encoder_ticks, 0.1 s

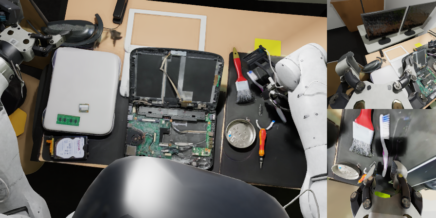R joints -29 -66 37 -54 -43 -26 84, 507 -241 43, 0 1 -100, 75 -66 -1, 39. L joints 84 -85 -124 -127 50 -33 -62, 453 350 348, 93 -25 -26, -26 -97 0, 120. Camera 177 9 1024, 20 5 -98, 26 -97 0
1713,1292,2466,1434,1558,1750,3005,39,3007,1086,640,598,2622,1676,1340,120

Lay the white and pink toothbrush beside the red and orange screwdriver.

1720,1297,2453,1435,1565,1753,3001,38,3007,1086,640,598,2622,1676,1340,120
